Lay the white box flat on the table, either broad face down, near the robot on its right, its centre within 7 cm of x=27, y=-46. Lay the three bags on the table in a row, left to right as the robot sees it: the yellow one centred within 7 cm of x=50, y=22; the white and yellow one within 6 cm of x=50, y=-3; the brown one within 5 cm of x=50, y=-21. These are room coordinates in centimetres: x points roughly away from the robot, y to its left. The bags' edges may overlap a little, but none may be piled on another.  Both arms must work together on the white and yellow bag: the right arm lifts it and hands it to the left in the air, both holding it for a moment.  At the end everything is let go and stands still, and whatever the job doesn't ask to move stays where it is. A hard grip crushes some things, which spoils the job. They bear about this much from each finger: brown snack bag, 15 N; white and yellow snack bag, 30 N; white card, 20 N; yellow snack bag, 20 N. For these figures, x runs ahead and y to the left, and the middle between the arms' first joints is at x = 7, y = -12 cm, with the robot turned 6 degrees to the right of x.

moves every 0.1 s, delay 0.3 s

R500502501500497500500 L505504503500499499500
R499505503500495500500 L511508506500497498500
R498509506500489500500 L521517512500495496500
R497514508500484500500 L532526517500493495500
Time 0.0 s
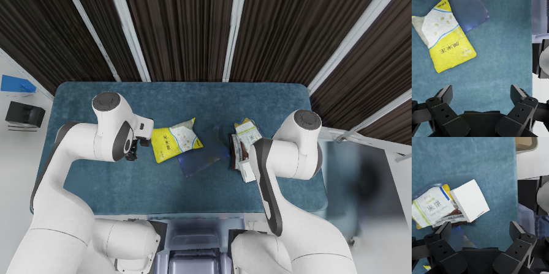C568 R569718315499600497487497401085e556630201 L442716328500600499490499400085e431630212

R497517508499484500500 L535530517499493495500
R498521509499483500500 L538535518498492494500
R499523509499482500500 L540536519498491494500
R500524509499481500500 L541536520498491493500
R501524509498480499500 L541536520498490493500
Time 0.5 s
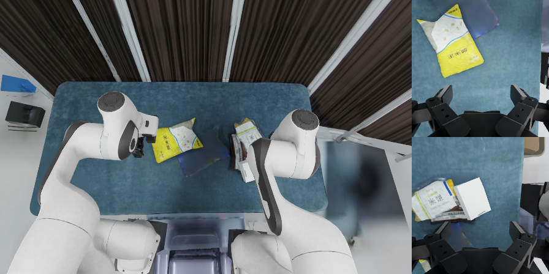C568 R568719317499600498500498400085e557630202 L449720333504600503496503400085e432628216

R501524509498480499500 L542536521498490493500
R500524510498479499500 L542535521498490493500
R500524510499479499500 L542535522498490493500
R500524510499480499500 L543534523498491493500
R501523509499480498500 L543534524498491494500
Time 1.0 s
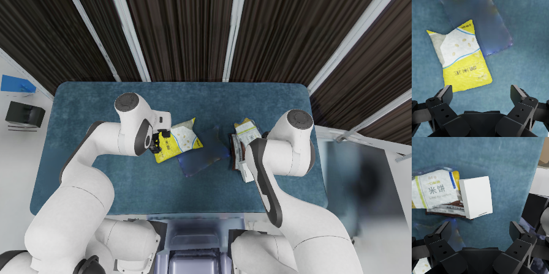C568 R567725321499600499522499402085e560627207 L461730341512599505507504400085e433624230

R501523509499480498500 L543534525498491494500
R500523509499480498500 L544534525498490493500
R500524509498480499500 L544535525498490493500
R500524509498479499500 L543535525498490493500
R501524509498479499500 L543535525499490493500
